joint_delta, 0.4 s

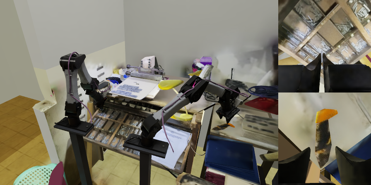R joints -44 149 123 -32 -1 1, 425 -640 -27, 39 -35 -85, -70 -71 -2, 52. L joints 9 102 34 1 25 52, 303 228 -55, 42 -37 -83, -73 -67 -7, 3. Camera -669 -429 683, 83 30 -47, 34 -94 0

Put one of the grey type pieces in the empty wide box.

R499460492503495503500 L446821492816511441497
